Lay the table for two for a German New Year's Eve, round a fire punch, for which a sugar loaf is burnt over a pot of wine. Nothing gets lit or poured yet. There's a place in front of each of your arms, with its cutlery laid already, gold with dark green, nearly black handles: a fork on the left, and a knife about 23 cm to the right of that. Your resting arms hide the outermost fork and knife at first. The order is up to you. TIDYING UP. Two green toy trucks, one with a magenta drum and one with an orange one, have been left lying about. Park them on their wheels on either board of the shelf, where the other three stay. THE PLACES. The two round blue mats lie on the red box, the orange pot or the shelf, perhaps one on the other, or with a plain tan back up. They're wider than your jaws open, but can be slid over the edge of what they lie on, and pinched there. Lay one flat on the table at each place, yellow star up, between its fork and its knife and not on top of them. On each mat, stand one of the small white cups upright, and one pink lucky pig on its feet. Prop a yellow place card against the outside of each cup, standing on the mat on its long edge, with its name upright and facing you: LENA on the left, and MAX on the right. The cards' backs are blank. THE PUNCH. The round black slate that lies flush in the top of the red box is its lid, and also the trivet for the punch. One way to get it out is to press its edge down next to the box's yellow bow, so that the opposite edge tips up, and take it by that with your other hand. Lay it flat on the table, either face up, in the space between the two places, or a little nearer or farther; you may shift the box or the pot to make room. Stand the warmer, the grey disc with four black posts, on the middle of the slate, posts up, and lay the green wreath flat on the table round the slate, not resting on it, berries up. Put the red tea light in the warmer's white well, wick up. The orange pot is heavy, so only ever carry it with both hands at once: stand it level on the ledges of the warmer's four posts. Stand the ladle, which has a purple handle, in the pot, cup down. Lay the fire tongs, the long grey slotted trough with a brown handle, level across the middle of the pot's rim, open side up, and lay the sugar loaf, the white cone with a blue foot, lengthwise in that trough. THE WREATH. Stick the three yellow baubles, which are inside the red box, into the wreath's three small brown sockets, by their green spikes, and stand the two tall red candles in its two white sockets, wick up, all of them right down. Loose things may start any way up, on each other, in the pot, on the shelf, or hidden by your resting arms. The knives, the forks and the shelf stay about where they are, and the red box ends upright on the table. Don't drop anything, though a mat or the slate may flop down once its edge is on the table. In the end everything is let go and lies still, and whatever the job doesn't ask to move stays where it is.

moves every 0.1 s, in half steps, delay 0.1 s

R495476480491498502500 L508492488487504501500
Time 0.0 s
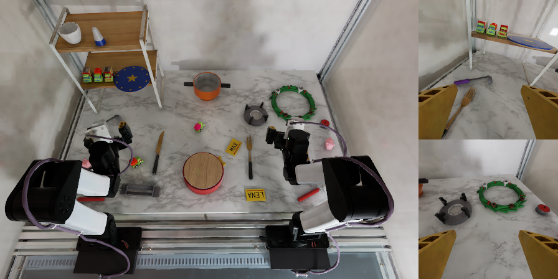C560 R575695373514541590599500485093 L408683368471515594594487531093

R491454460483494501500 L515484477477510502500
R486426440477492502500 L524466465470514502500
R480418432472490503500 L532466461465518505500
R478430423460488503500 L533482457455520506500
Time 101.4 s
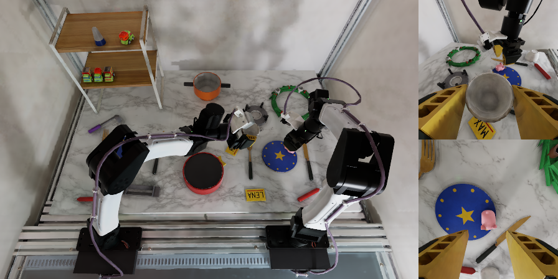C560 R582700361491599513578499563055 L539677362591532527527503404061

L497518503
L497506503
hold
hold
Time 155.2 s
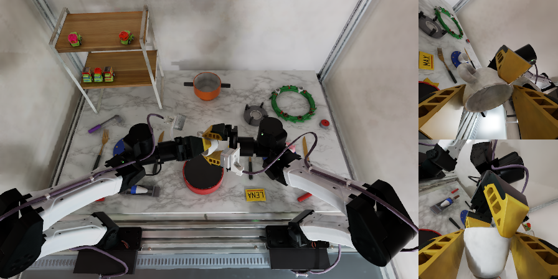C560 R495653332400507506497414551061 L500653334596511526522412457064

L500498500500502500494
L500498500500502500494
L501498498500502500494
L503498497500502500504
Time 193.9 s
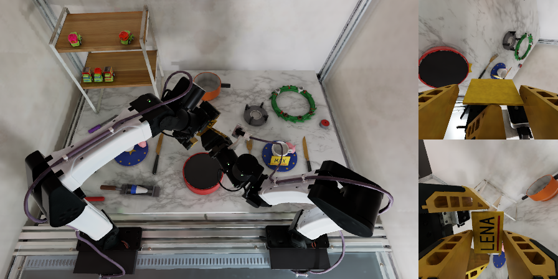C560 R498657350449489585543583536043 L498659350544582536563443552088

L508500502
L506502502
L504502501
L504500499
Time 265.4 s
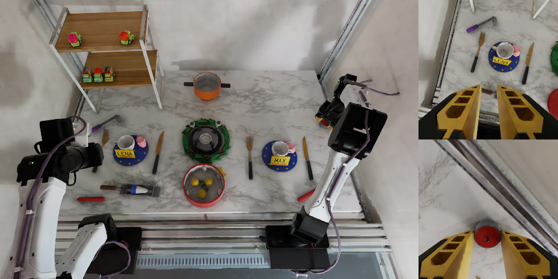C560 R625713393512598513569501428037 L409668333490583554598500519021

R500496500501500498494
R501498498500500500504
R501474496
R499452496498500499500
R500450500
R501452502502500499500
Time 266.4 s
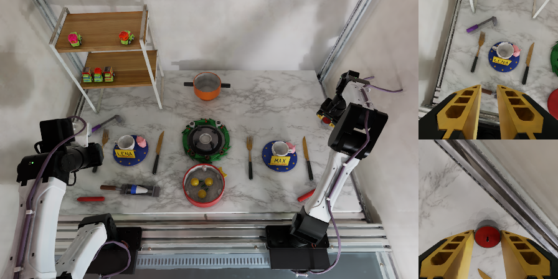C560 R625710393512598512569501428037 L409668333490583554598500519021

R499478498
R500478500
R501478502
R501478502
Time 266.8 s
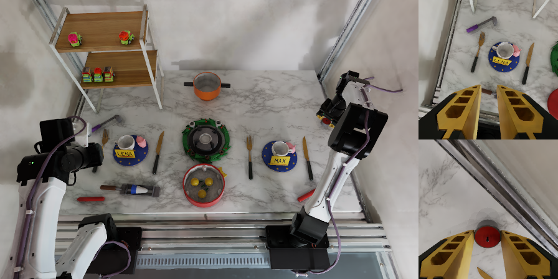C560 R625710392511599511569500428037 L409668333490583554598500519021

R503478505
R503480505
R503482505
R503484505
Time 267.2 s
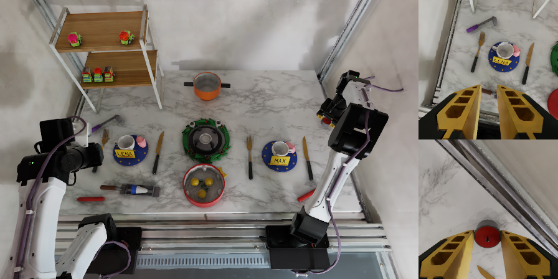C560 R625709392512599511569500428037 L409668333490583554598500519021

R501490502
hold
hold
R500504500
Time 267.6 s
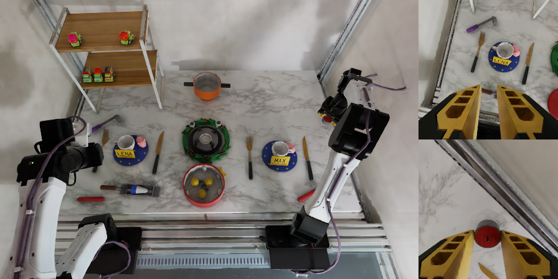C560 R625706393512598513569501428037 L409668333490583554598500519021

R500506500
R500506500
R501504498
R501504498
R501504498
R500504500
R500504500
R484490499501498498500
R468476497502494499500
R461472499505494497500
R455472506507494496500
R425478501505492497500
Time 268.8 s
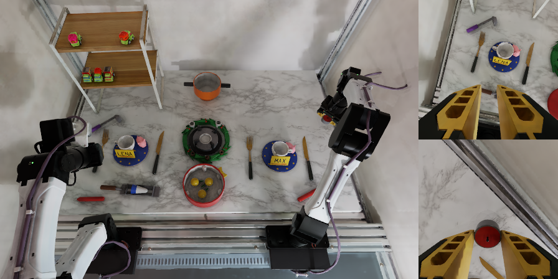C560 R622703392513598514571501429037 L409668333490583554598500519021

R401486489502490501500
R369486479499488502500
R350478478499486502500
R344474478502484501500
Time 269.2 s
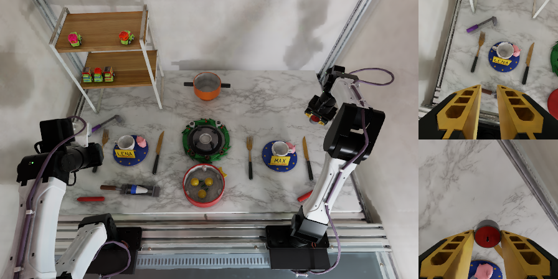C560 R605700389511599513577500436037 L409668333490583554598500519021

R343476476500486500500
R344484470498488499500
R345490466498488499500
R341496459496488501500
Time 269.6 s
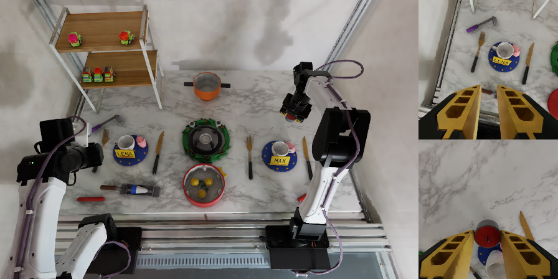C560 R575694386508598517586501449037 L409668333490583554598500519021

R342498457494488500500
R344502458494488500500
R346506456494488498500
R345506460496488499500
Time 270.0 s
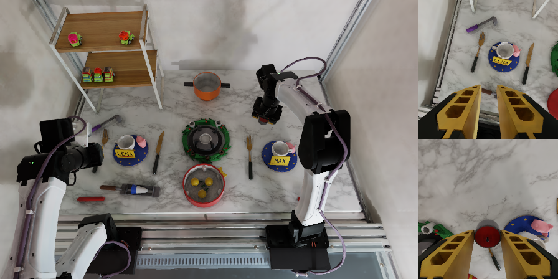C560 R547693380505598517592502462037 L409668333490583554598500519021

R345508466497488497500
R352520472497490497500
R362540473491492495500
R391552473488494492500
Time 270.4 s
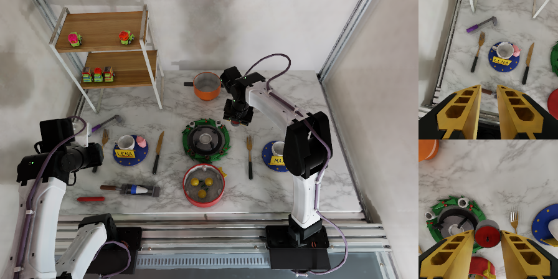C560 R522689377501598521596505473037 L409668333490583554598500519021

R413550477490496491500
R433544479492498491500
R443540482492500491500
R448540485492500491500
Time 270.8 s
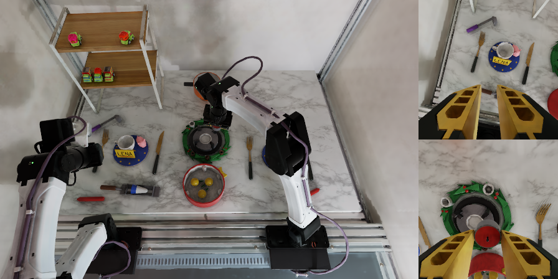C560 R506692374500598520598505479037 L409668333490583554598500519021

R452544486492498491500
R465556486492500491500
R475566487492500491500
R488572490494502492500
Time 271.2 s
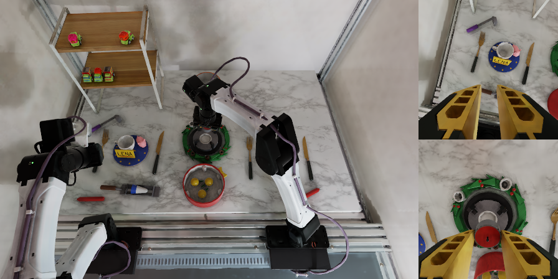C560 R498694373499598520598505482037 L409668333490583554598500519021

R495574496496504493500
R499576498494504492500
R499580496494504492500
R499572496495504495500
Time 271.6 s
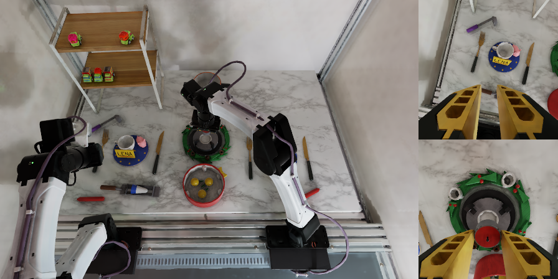C560 R497698372500598518598503483037 L409668333490583554598500519021

R499564496495504495500
R499554496495504495500
R496548499495504495500
R499548498495504495500
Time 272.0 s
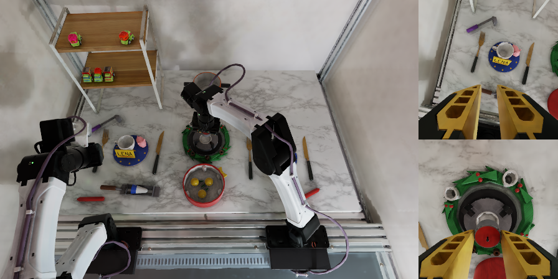C560 R497700372500598518598503483037 L409668333490583554598500519021

R499546498495504495500
R499540498497502495500
R499526496
R499512496
